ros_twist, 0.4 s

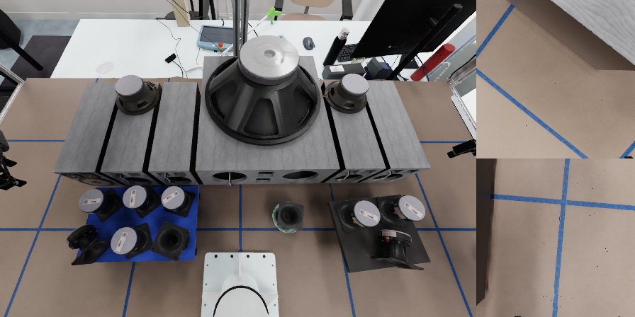R 443 -808 186, 0 -3 -100, 7 -100 3, 88. L 369 732 207, 0 3 -100, -75 -66 -2, 88. Camera 165 11 811, 39 -1 -92, -1 -100 1

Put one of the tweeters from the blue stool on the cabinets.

right_twist: {linear: {x: 0.000, y: 0.000, z: 0.000}, angular: {x: 0.00, y: 0.00, z: 0.00}}
right_gripper: {position: 0.088}
left_twist: {linear: {x: -0.126, y: -0.212, z: 0.057}, angular: {x: -0.04, y: 0.03, z: -1.40}}
left_gripper: {position: 0.088}
